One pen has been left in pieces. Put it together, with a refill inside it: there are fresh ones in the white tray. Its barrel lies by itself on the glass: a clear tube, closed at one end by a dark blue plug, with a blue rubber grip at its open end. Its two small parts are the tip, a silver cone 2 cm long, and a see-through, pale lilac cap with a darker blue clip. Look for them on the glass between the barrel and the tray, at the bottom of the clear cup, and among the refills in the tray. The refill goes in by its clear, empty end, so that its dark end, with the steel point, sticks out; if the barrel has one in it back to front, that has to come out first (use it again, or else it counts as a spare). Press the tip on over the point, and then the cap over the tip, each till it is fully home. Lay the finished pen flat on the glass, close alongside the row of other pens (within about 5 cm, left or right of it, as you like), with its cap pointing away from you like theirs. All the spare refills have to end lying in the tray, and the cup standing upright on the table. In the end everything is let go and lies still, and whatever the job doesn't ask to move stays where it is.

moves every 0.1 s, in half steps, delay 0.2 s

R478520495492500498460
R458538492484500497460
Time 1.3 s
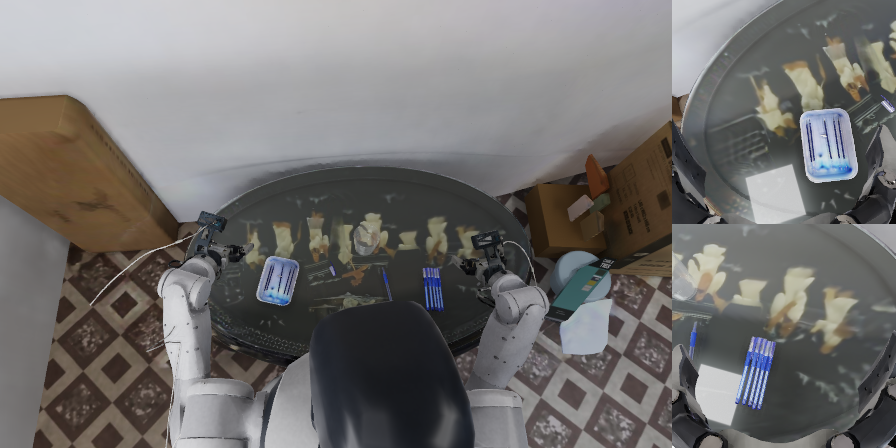C565 R604781357481557580598503522126e587776242 L435774364525557578596495473126e428762242

R441546489480500497460
R441546489480500497460e504500490
R444542491482500497460e514498489
R447544488482498495460
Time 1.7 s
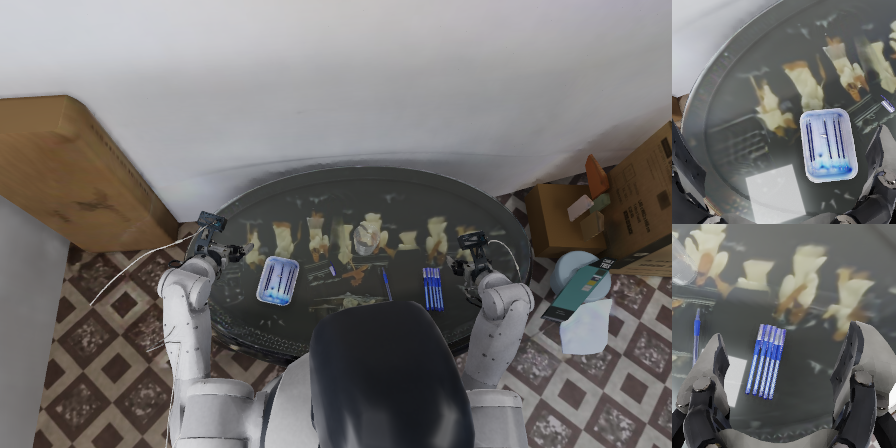C565 R597788356483567573598503520075e585777242 L435774364525557578596495473126e428762242

R441546489480498497474
R441550489480500497488
R460530494488500499500e510498504
R460532494486500499500e514498505
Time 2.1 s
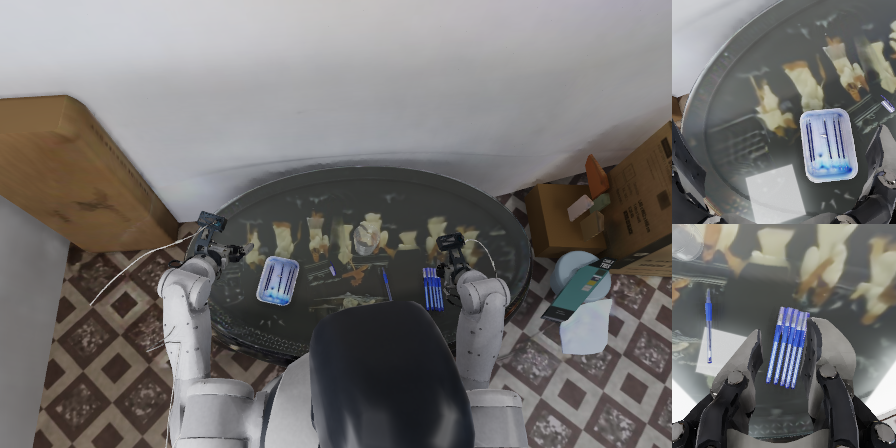C565 R586798353486577563598503519028e585777241 L435774364525557578596495473126e428762242

R455544490482500495500
R441548489480498495500
R460530492488498499500
R460530494488500499500
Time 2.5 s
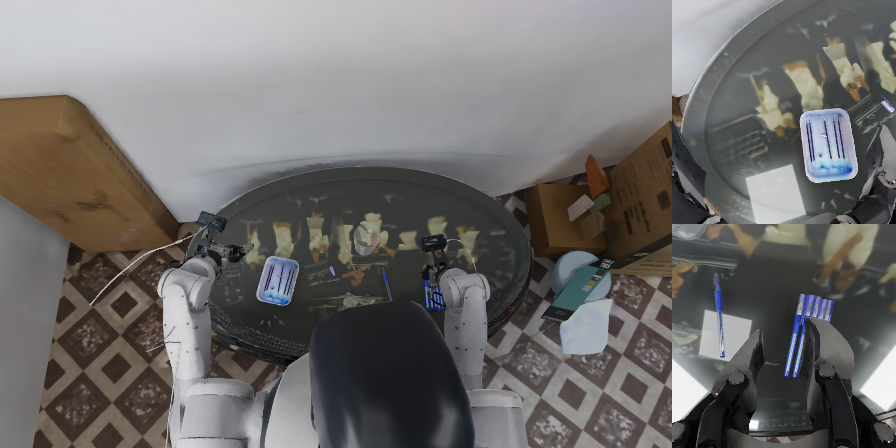C565 R576807351489585552598502518027e584777244 L435774364525557578596495473126e428762242

R456544492482502497500e499498522
R439550489480500497500e497498528
R466532494486500497500
R466532494486500497500
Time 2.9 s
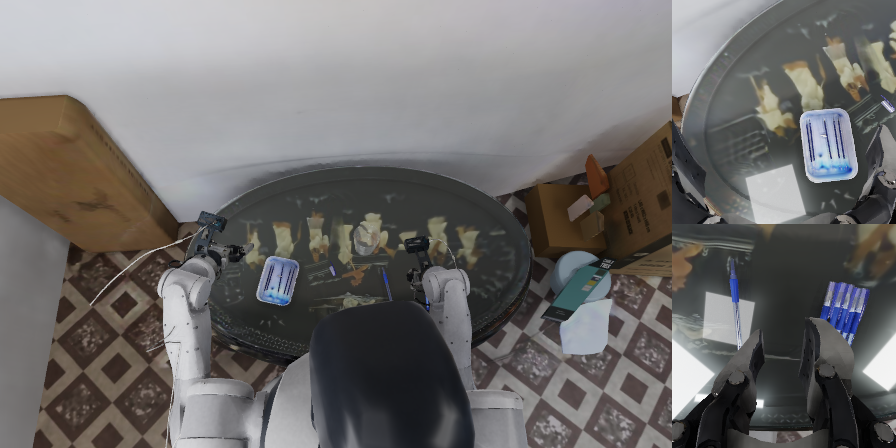C565 R569814350490589544599503517027e582777247 L435774364525557578596495473126e428762242

R458544492482500495500
R445554489480500497500
R466534494488500499500
R474530495488500499500
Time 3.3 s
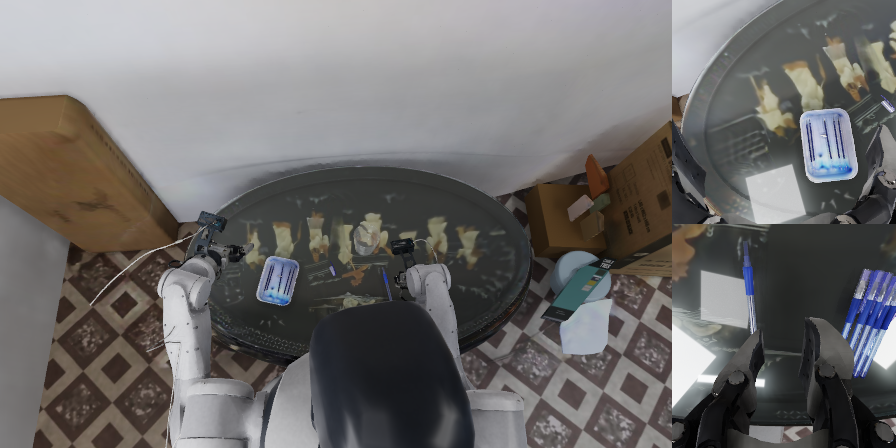C565 R559823347494595531599501516027e579776252 L435774364525557578596495473126e428762242

R478534495488502497500e507496526
R480536493488500497500
R482530495490498496500
R486520497494500498500
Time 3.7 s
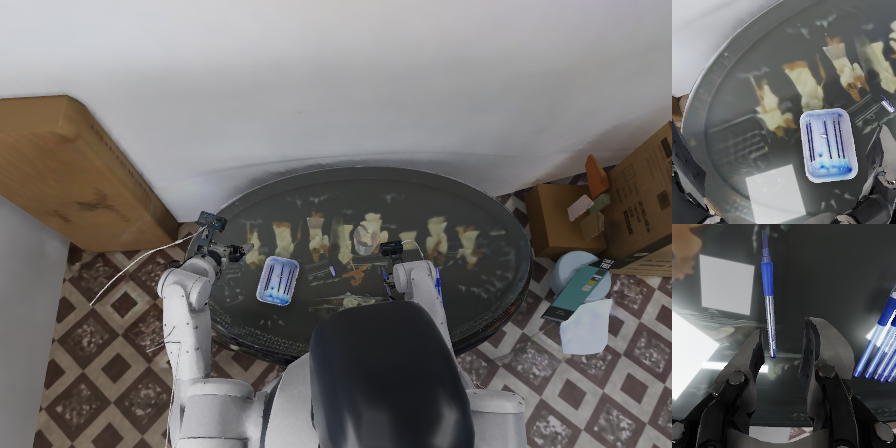C565 R555829347495597525599501515027e578776256 L435774364525557578596495473126e428762242

R492516498496500498500
R498516500e508498510
R498516500496500500500e510498510
R502516498
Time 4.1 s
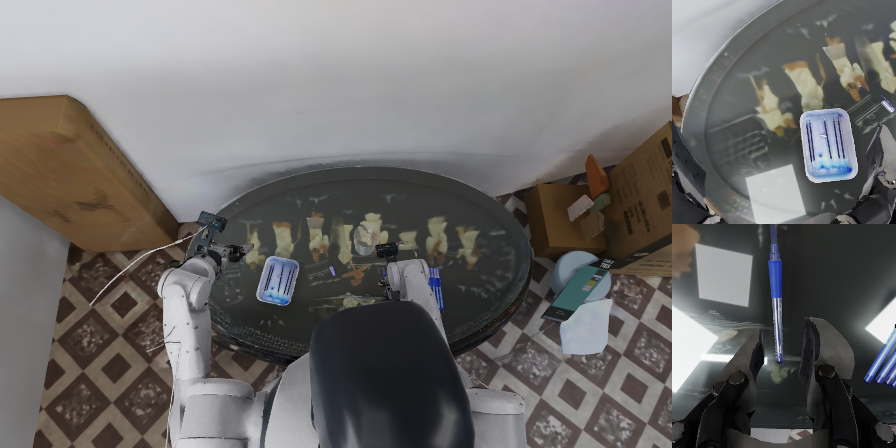C565 R553833346496598521599501515027e577775258 L435774364525557578596495473126e428762242

R500514498
R500514498
R498516498496500498500
R498510498
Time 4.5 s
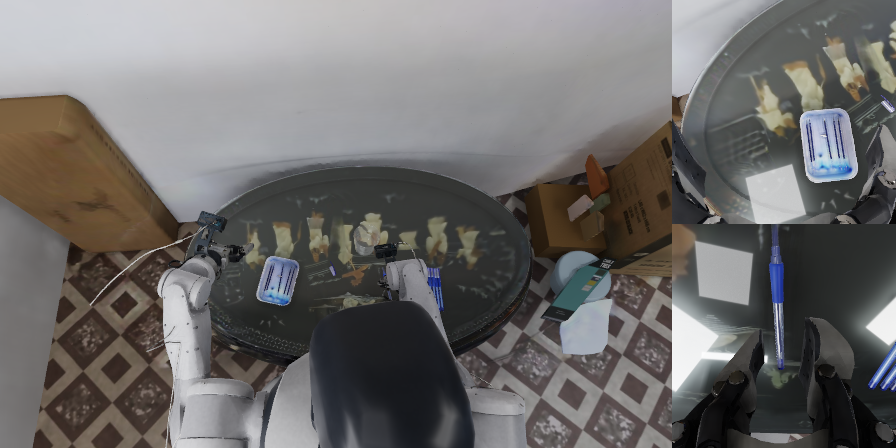C565 R553836346496598520599501515027e578775259 L435774364525557578596495473126e428762242

hold
hold
hold
hold
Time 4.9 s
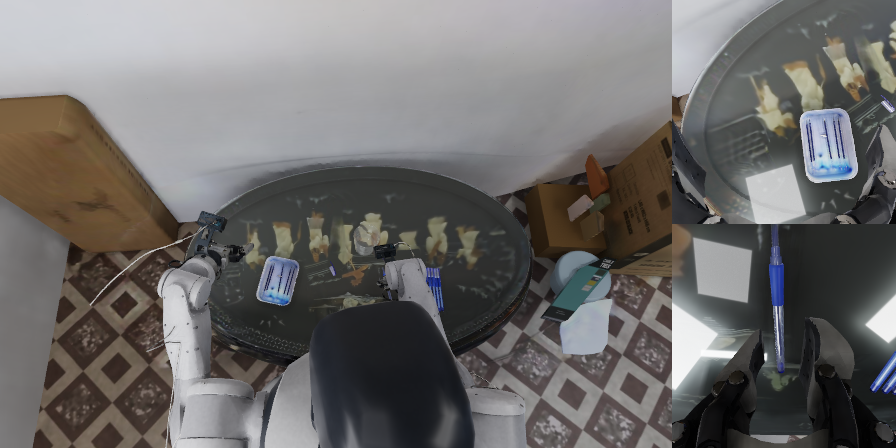C565 R552837346497598518599500516027e578775260 L435774364525557578596495473126e428762242

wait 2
R498514496
R498524494
R498526492
R498520494500498500500
R498516496
R498516496
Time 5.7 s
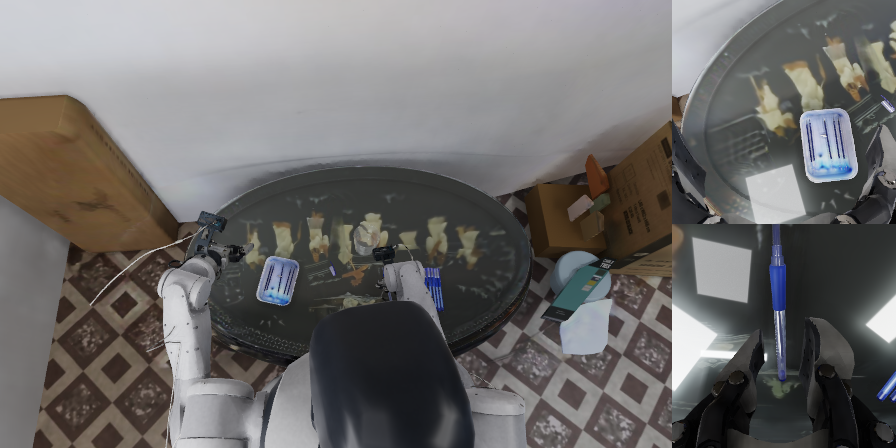C565 R552841345497598518599500516027e577775259 L435774364525557578596495473126e428762242

R500516498
R500512498
R500510498
R498510500e512498503
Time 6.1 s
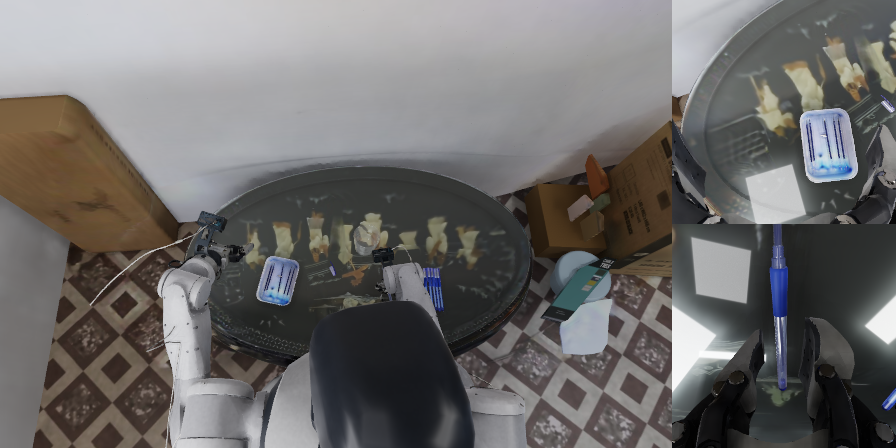C565 R552844345497598518599500516027e577775259 L435774364525557578596495473126e428762242

R498508498e512498503
R504502500
R504502498
R504502498
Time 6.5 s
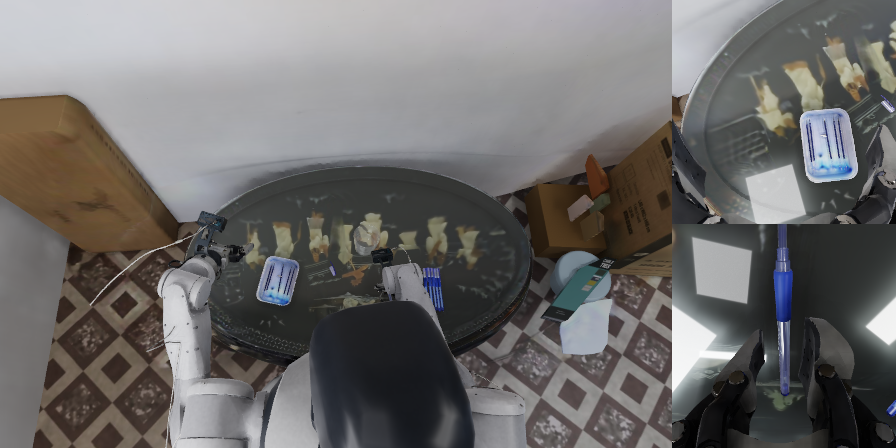C565 R551845345496598519599500516027e578775260 L435774364525557578596495473126e428762242

R504502498
R504502498
R502502498
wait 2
R500502500500500500474
R500502500500500500474
R498502498500500502486
R498502498500500502494
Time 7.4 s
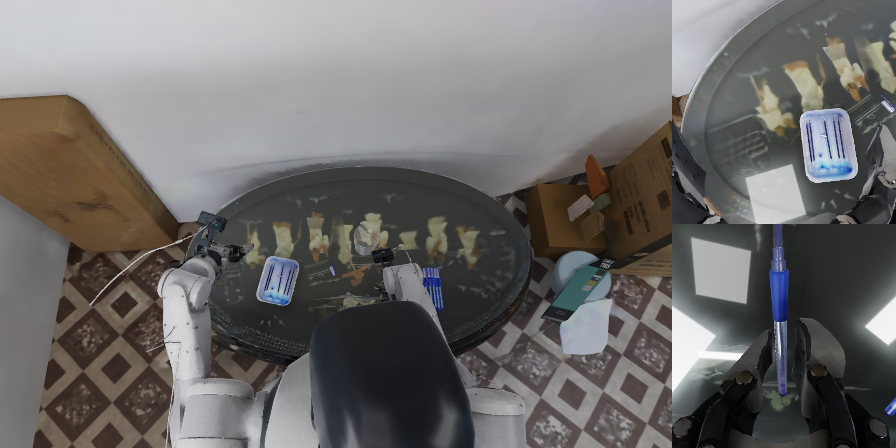C565 R552845345497598519599500516008e579775260 L435774364525557578596495473126e428762242

R500502498500500500494
R500502498498500500494
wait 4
R498488498
R500476496
R498462502506498508494
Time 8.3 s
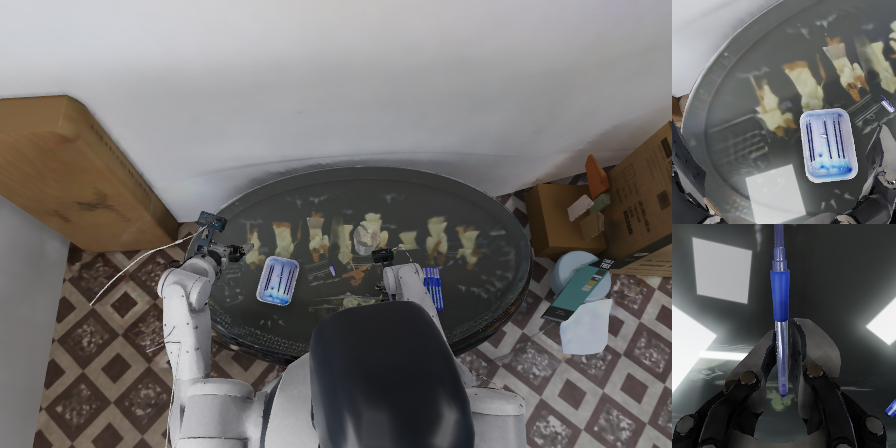C565 R552845345496598518599501516008e579775259 L435774364525557578596495473126e428762242

R498456504513496513494
R502456500513498515494
R502456500511498516494
R502472502508498508494e524500489
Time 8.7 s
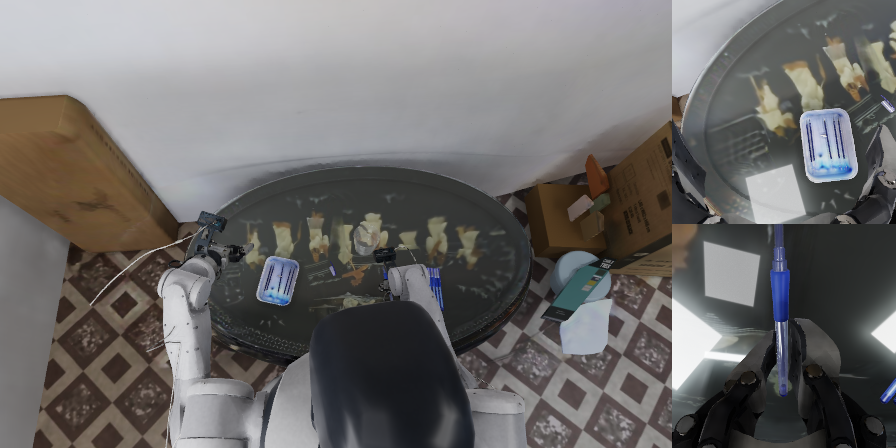C565 R551838344490597521598506518008e581776256 L435774364525557578596495473126e428762242

R502488504e518498499
R498496502
R496496504
R498496504
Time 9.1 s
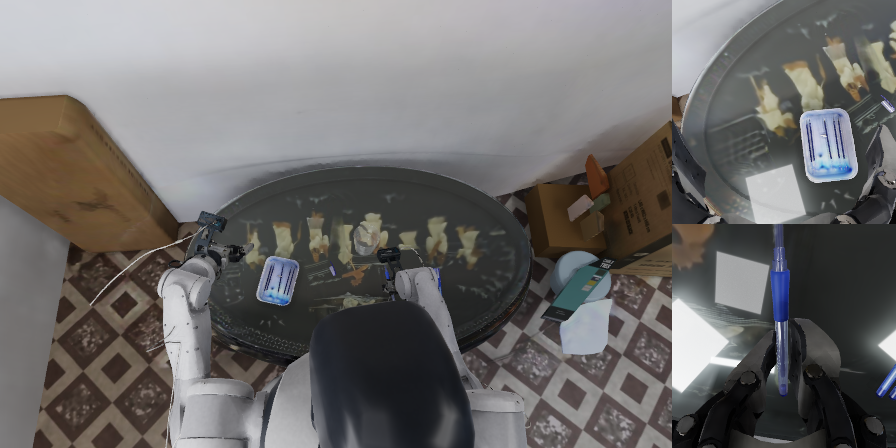C565 R552834344485596525598510519008e585776253 L435774364525557578596495473126e428762242

R498496504
R498496504
R498496504
R498496504
R498496502
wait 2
R486486505509498512494 L526504499498504496460
R472474511517494525494 L552510496494508494460
R467466512521492531494 L580514494492512490460
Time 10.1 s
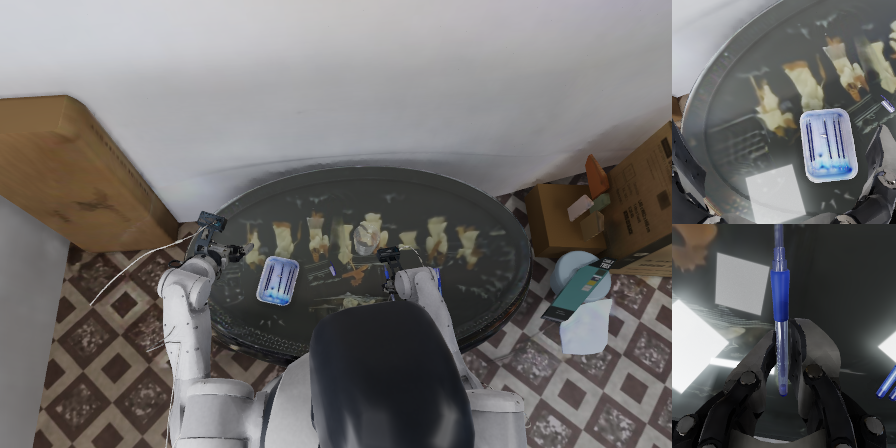C565 R551833344483595527597512520008e585776253 L436774364526557578596494473120e428763242

R465462512526492535494 L592512494493514488460
R459456514530492539494e514500457 L602514491493516486460
R459456514532494541494e512500459 L606516491491516484460
R457454514532492541494 L608518491491518484473
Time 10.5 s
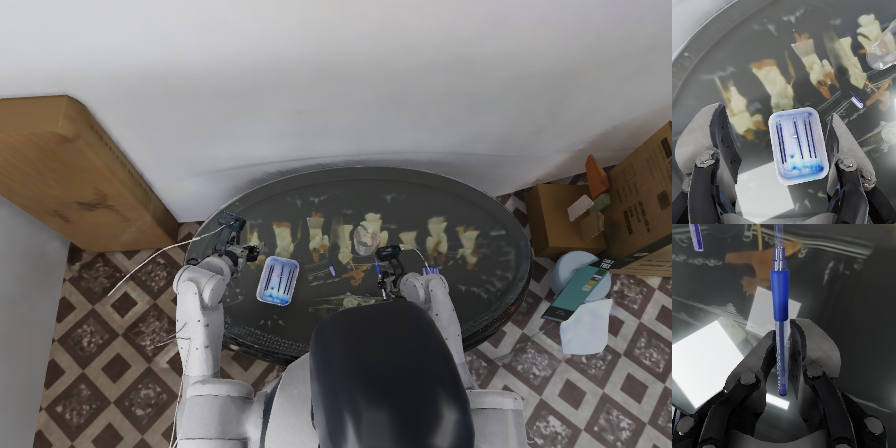C565 R541825348458581541590531530008e586776246 L452777363536559572593486466061e432764244

R457456512532492541494 L608518491491518486487
R461462512530494537494 L608520491491516486500
R462468508528496535494 L610518493491516484500
R464470510525496531494 L610520493491518482500
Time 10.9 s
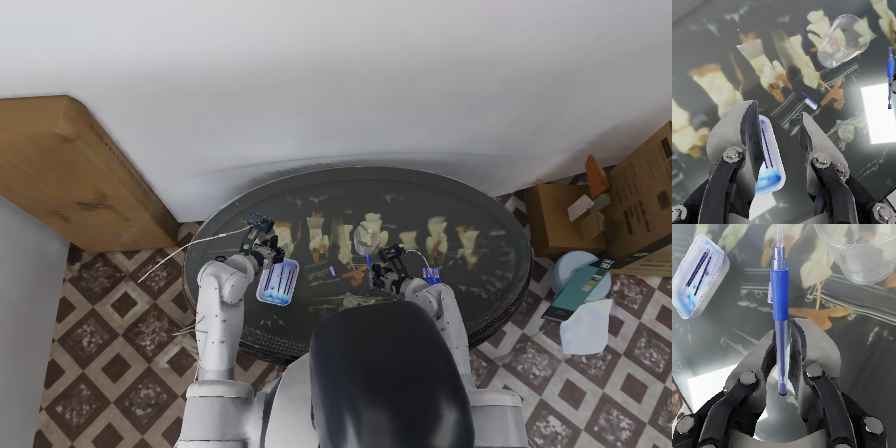C565 R530812352432548556574548548008e587776240 L476781361552559562585473455027e438766247

R470476507521498527494 L608520495493518482500
R484488505509500516494 L606522497495516484500
R496502500 L608522497493516484500
L606526501493516484500
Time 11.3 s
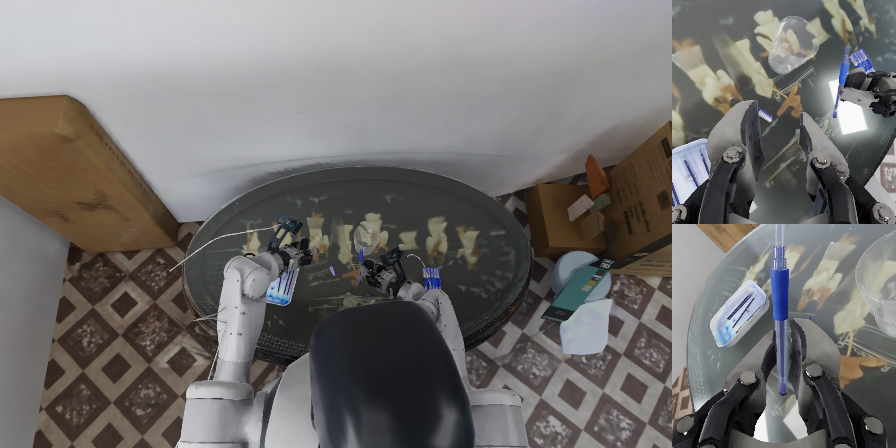C565 R525806353425527560564552557008e585776238 L495784360564555554577462448027e444767251

L604528507495516482500
L589530512495514484500
L575530517495512486500
L557526517498506492500
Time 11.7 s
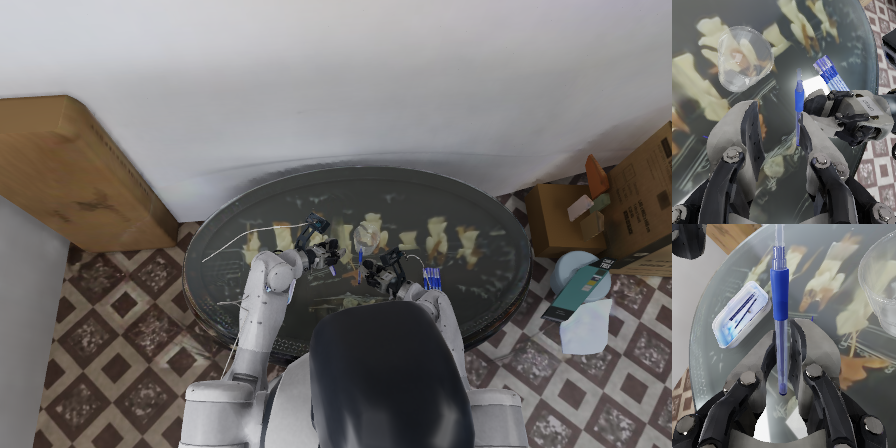C565 R524806353424526560563553556008e585777238 L516790360575549544565452442027e452767257

L545524516
L524512509
L510502502
hold
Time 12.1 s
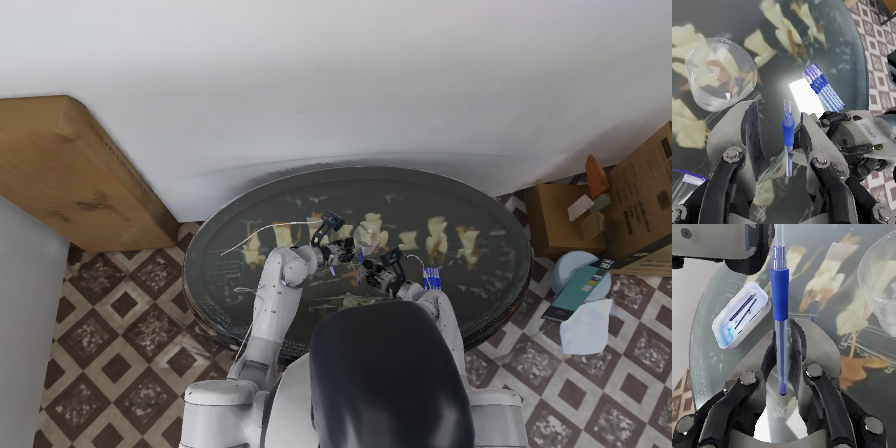C565 R525806353424526560563553556008e585777238 L527795364579546540561448440027e456766263

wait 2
L506496502
L512496501
L512496501
L506498502
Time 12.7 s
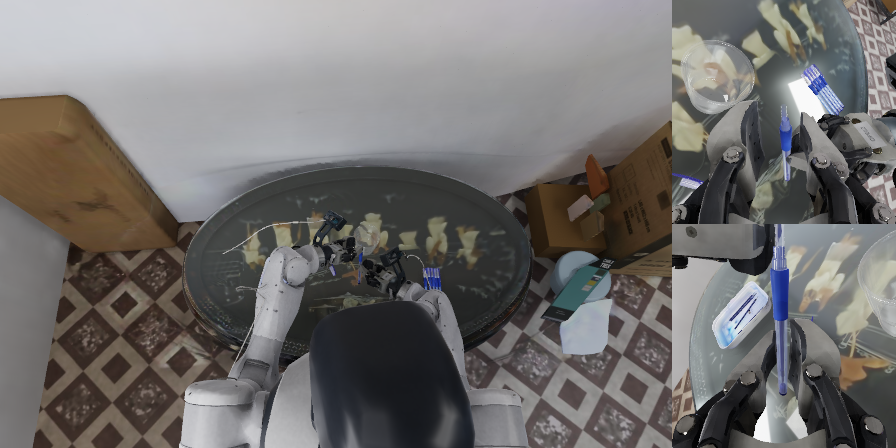C565 R525806353424526560563553556008e585777239 L528795364579546541561448440027e457766263

hold
hold
hold
L500502500500500500473
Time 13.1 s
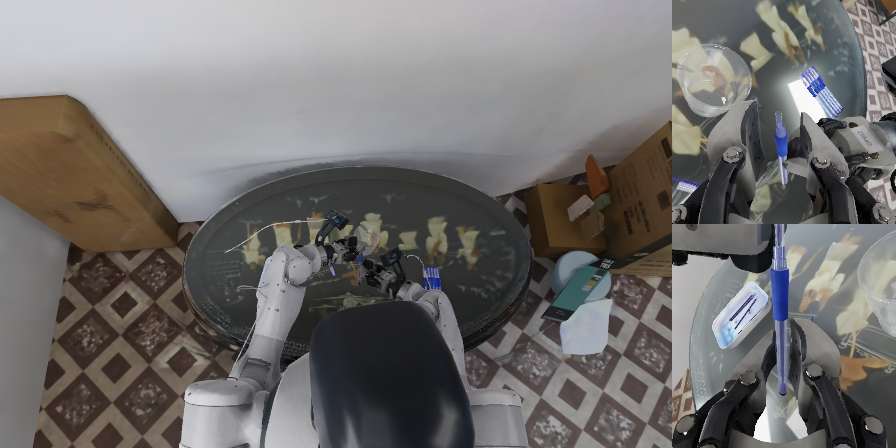C565 R525806353424526560563553556008e585777239 L529794364579545540561448440027e458766264

L500502500500500500473
L500500500500500500486
hold
hold
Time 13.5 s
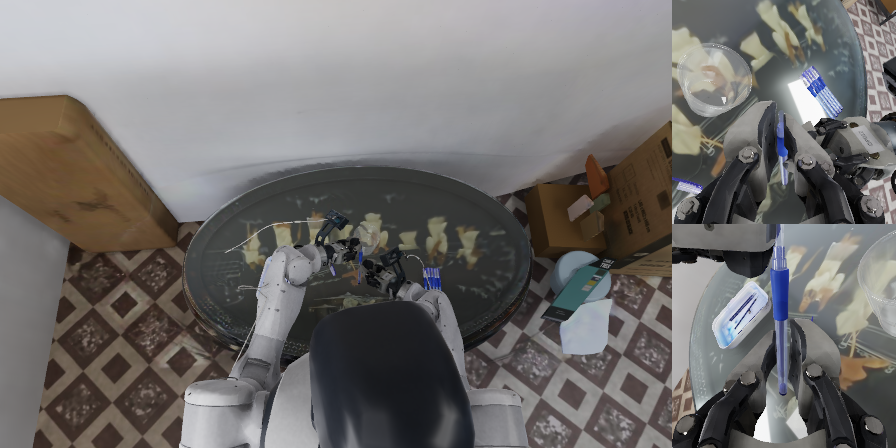C565 R525806353424526560563553556008e585777239 L529794364579546540561448440003e458766264

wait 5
L500492506
L501484512
L501466528
L502452540
L500444548
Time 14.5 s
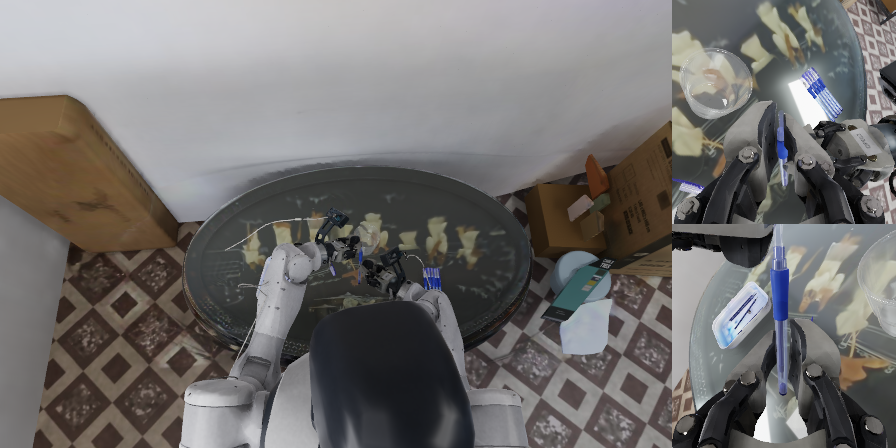C565 R525806353424526560563553556008e585777239 L529792366579546540561448440003e458765266

L500444546
L500446546
L502446546
L502446546
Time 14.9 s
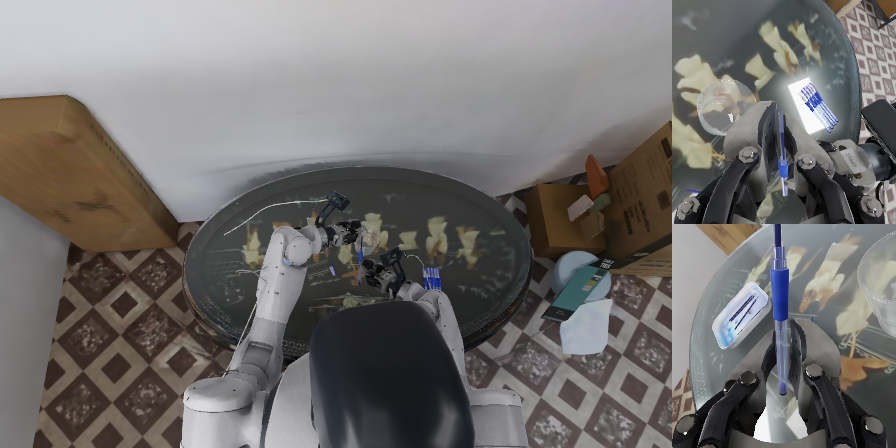C565 R525806353424526560563553556008e585777239 L529780376579546540561448440003e460761276

L500444546
L474466533496500504498
L445488519492498510498
L430518503489494515498
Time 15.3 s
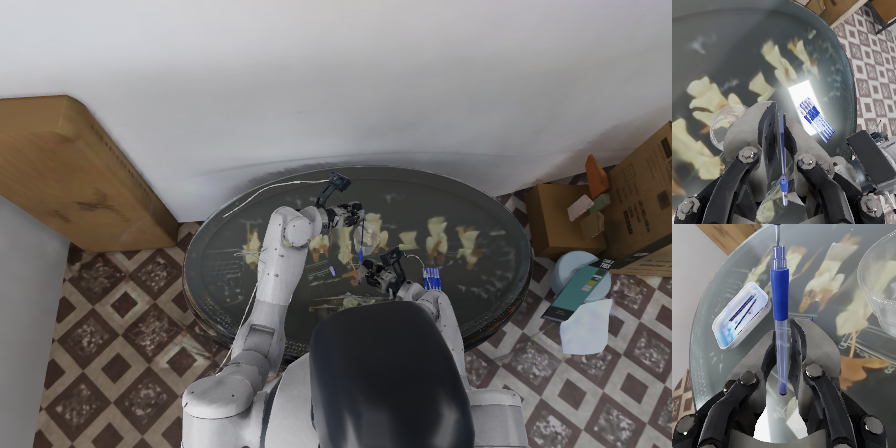C565 R525806353424526560563553556008e585777239 L529771383579547539560448440003e460757284

L433530489489494517498
L441536483489496519498e454502496
L441538483487494519498e448500496
L441544479487496521498
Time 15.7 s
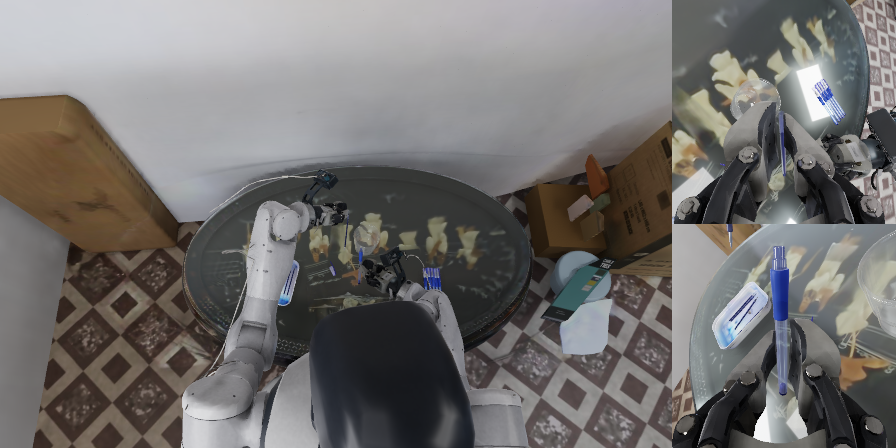C565 R525806353424526560563553556008e585777239 L517775382573557538567450446003e456756285

L443544477487496521498
L461530486493496512498
L461528486493496512498e458496496
L449540480489494517498e448492496
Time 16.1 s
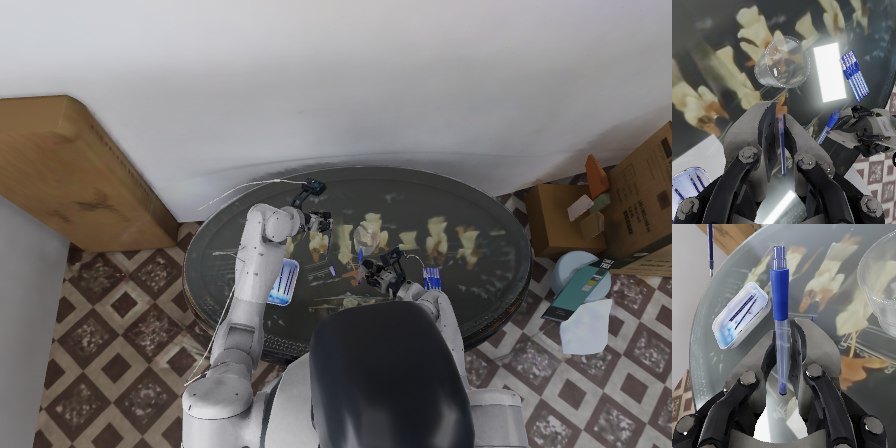C565 R525806353424526560563553556008e585777239 L505783378563570534576455453003e446756284

L439546479489494523498
L465530482493498514498
L465532484493498512498
L453542480489494517498e456488498
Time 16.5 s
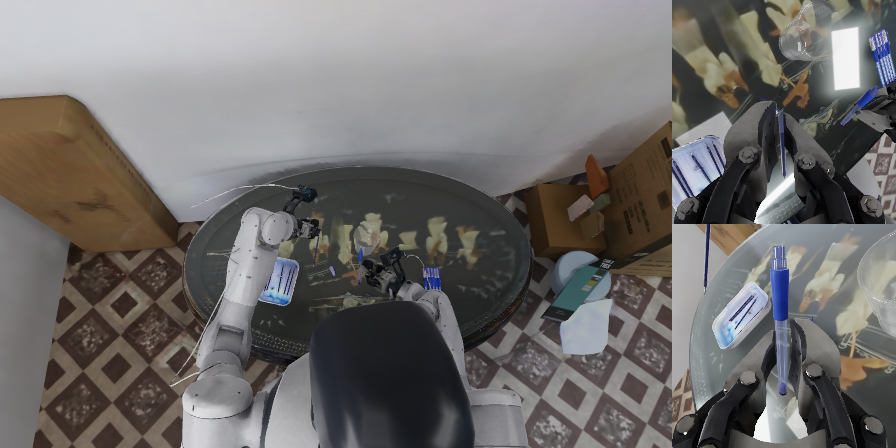C565 R525806353424526560563553556008e585777239 L496790374553579531582461459003e439755283

L443550477487492521498e446484499
L459534484493496516498
L467536486493496514498
L457548482489494519498
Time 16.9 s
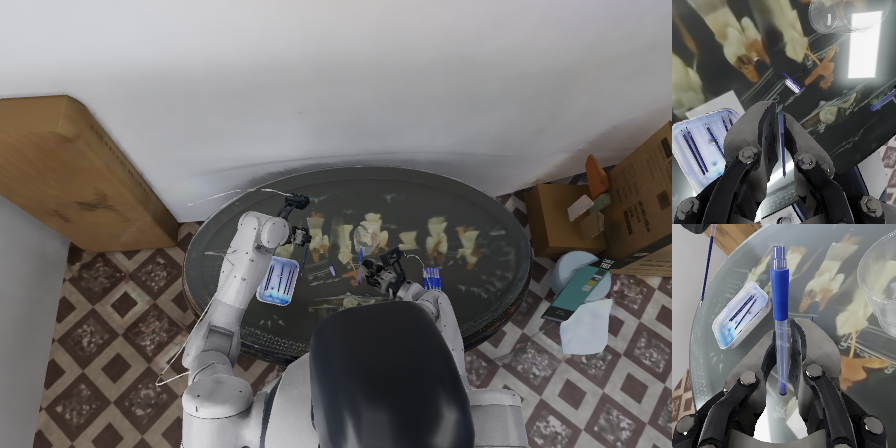C565 R525806353424526560563553556008e585777239 L487798371542586527588468465003e433754282

L449556476487494521498e466484502
L465538484493496512498e464480506
L465540488493496516498
L463552486491494518498
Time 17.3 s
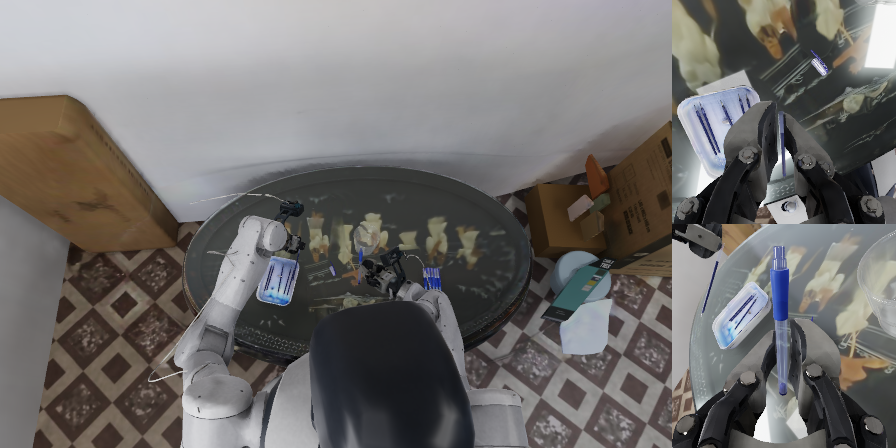C565 R525806353424526560563553556008e585777239 L479807367531592522592476470003e429752282

L459562482489494521498
L473542487493496514498e488488509
L483546489493496512498e497488516
L476560493491494520498
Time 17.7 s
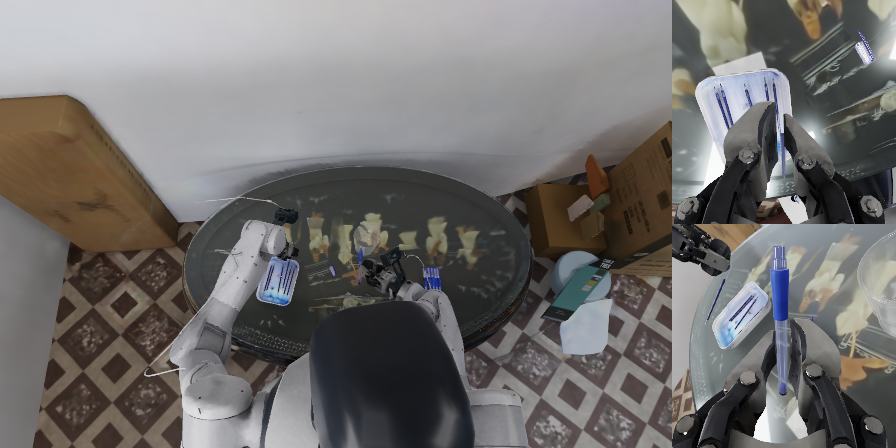C565 R525806353424526560563553556008e585777239 L472816365520596518596485474003e428751283

L477566489489492521498
L490544492495496512498
L494536496496496508498
L496536498496496508498e513494515
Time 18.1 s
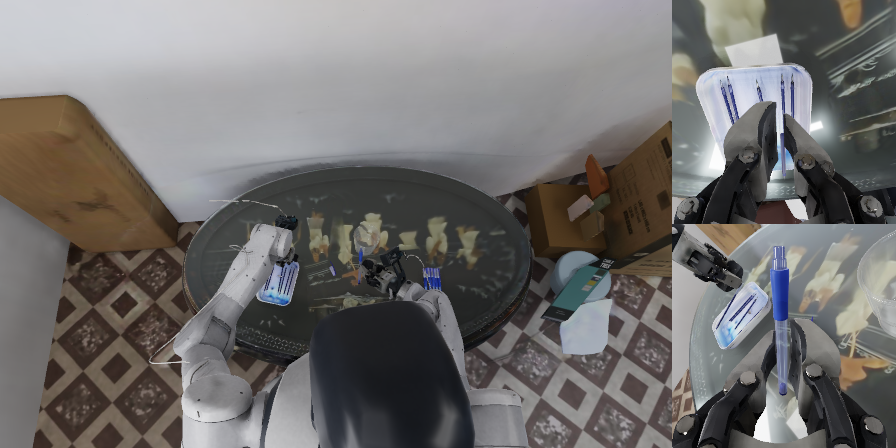C565 R525806353424526560563553556008e585777239 L468828363507599513598496479003e431750287

L500534498496498506498e513492517
L496528500498500506498
L498516500
L500514500
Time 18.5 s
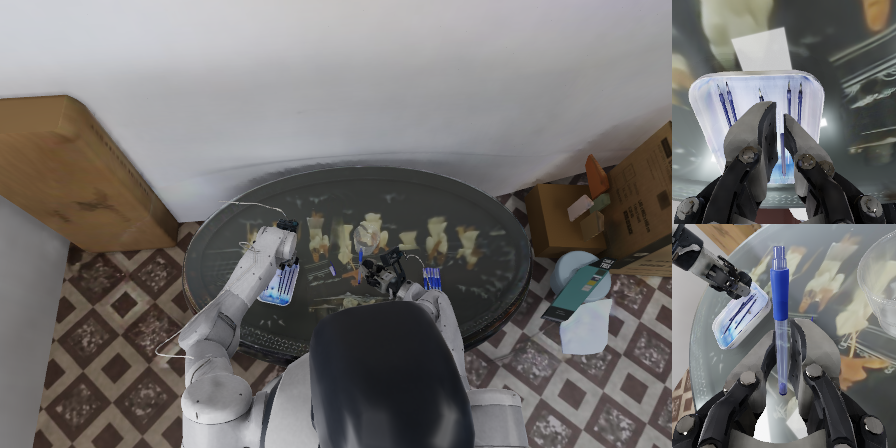C565 R525806353424526560563553556008e585777239 L468833362502599511598500481003e433750289

L500514502
L500516498
L498514500
L498516500
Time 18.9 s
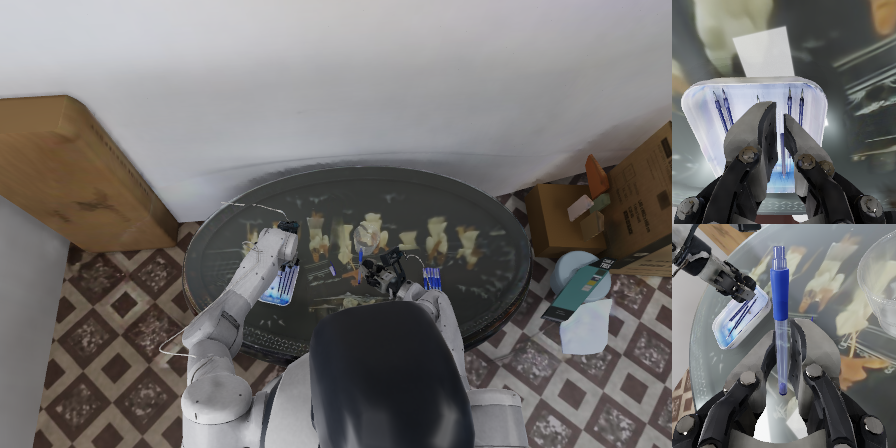C565 R525806353424526560563553556008e585777239 L468837363501599511598501481003e435750289

L500516500
L500508498
Le496494506
Le496494506
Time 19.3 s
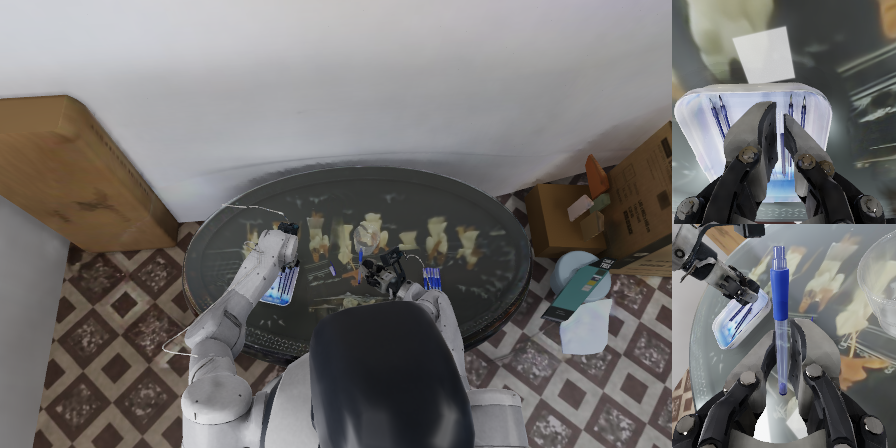C565 R525806353424526560563553556008e585777239 L468839362501599511598501481003e436750290

L494500502
hold
hold
hold
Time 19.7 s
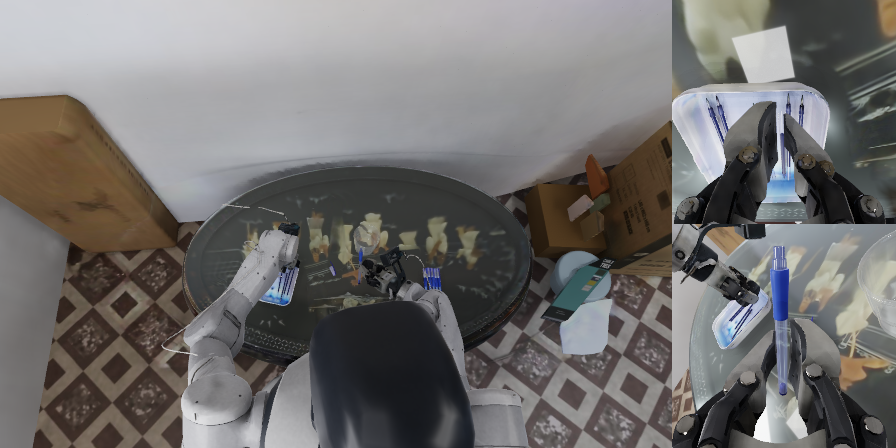C565 R525806353424526560563553556008e585777239 L468839362502599511598501481003e435750290

hold
L498500502500500500514
L498500500500500500512
L500500500500500500509
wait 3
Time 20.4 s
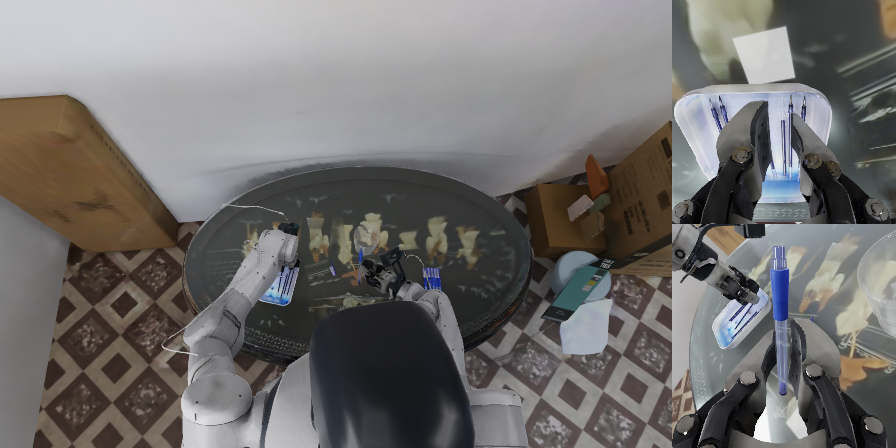C565 R525806353424526560563553556008e585777239 L468839363501599511598501481014e435749290

hold
L490484490492494500500
L477470483486488503500
L478476491490490502500
L486490495494494500500
L488500493494494500500
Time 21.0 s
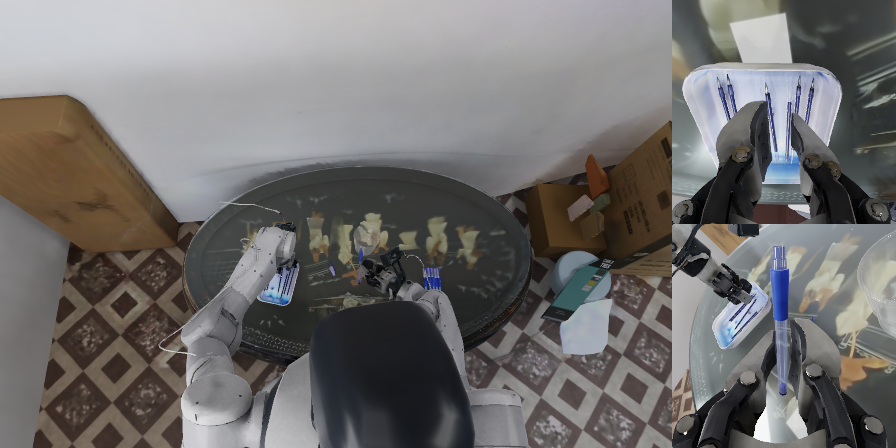C565 R525806353424526560563553556008e585777239 L464836360500600504599501486014e434748291

L490500496496496500500
L494498498e492490508
Le492490506
L494500502
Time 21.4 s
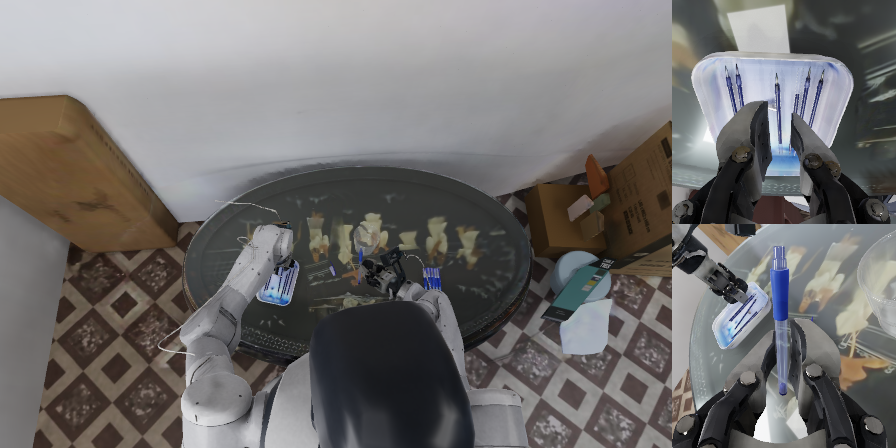C565 R525806353424526560563553556008e585777239 L463836359500600501599500488014e433748291

hold
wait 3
L500510500
L500518498
L500520496
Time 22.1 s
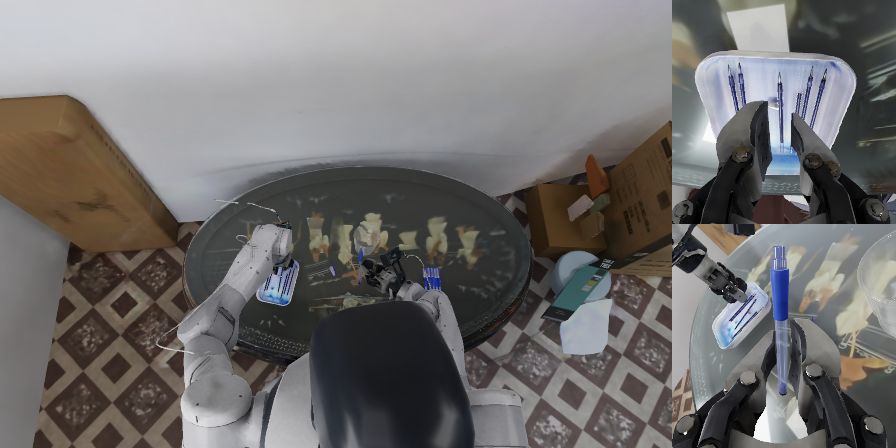C565 R525806353424526560563553556008e585777239 L463836359500600502599501489014e433747292

L500516496
L500516496
L500516498
L500516496
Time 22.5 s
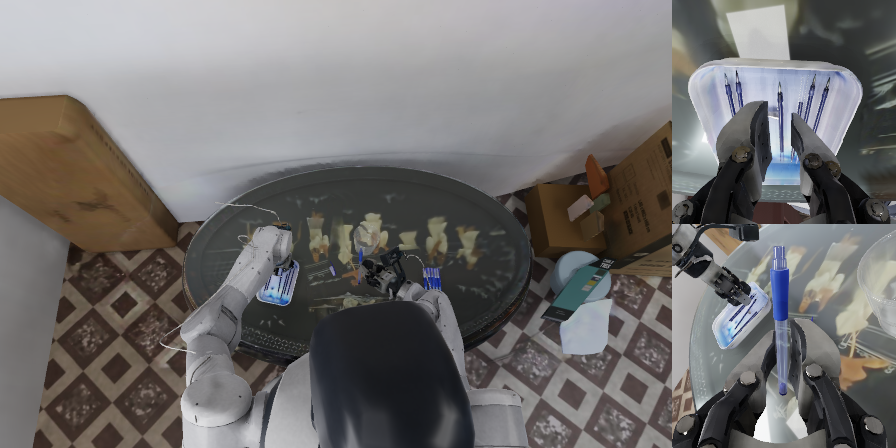C565 R525806353424526560563553556008e585777239 L462839359500600502599501489014e434747292

L500510498
L500508498e498492508
L500508498e498492508
L492504500
